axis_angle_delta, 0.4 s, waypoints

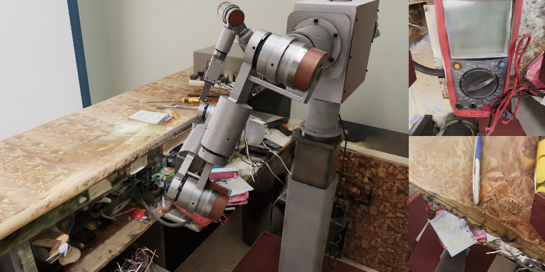R 428 62 399, 32 17 -93, 48 -88 1, 69. L 358 252 121, 17 0 -99, -10 -99 -2, 84. Camera -296 1150 824, 50 -76 -42, -83 -55 0

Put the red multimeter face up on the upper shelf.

right position: 0.0 0.0 0.0; rotation: 0.13 0.20 -0.97 0.1; gripper: 7.0
left position: 6.3 -0.4 -2.4; rotation: -0.57 -0.82 -0.08 17.8
